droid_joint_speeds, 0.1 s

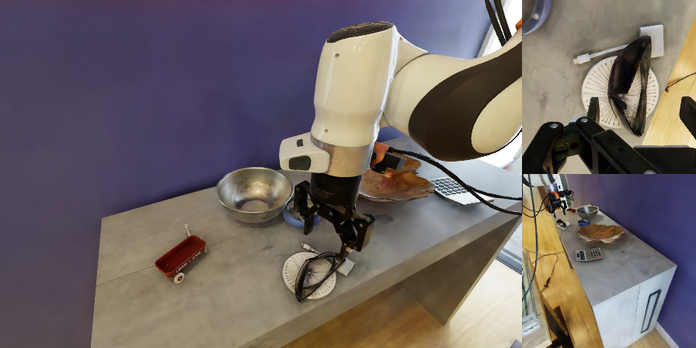R joints 32 37 23 -107 -23 141 -31, 376 507 87, -1 -1 -100, -98 -18 1, 76. Camera 153 773 446, 73 -43 -54, -51 -86 -1

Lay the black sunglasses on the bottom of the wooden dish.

[0.07, 0.19, -0.07, 0.12, -0.04, 0.09, 0.11, 0.14]
